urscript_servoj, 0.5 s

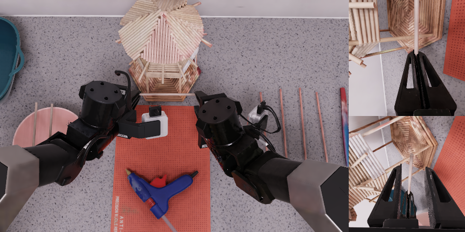R joints 39 118 -59 -27 -18 111, 414 -54 95, 74 27 -62, -64 -1 -77, 26. L joints -32 119 -59 -28 6 72, 434 72 80, 68 -37 -64, -69 0 -73, 3. Camera 149 7 857, 30 -2 -95, 0 -100 2
servoj([0.6826, 2.0509, -1.0297, -0.4747, -0.3106, 1.9395]) # right
rq_move(186) # right
servoj([-0.5632, 2.0824, -1.0307, -0.4819, 0.0962, 1.2624]) # left
rq_move(246) # left

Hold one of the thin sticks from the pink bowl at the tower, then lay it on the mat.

rq_move(189) # right
servoj([-0.5821, 2.1098, -1.0011, -0.5782, 0.1156, 1.2794]) # left
rq_move(255) # left
